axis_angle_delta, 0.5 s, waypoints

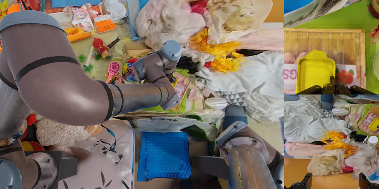R 376 -478 634, 49 -2 -87, -1 100 -2, 87. L 439 -104 90, 0 0 -100, 45 89 0, 2. Camera 80 4 958, 31 0 -95, 0 -100 0

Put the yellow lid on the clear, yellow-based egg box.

left position: 0.0 0.0 -0.6; rotation: 0.82 0.48 -0.32 0.1; gripper: 0.0
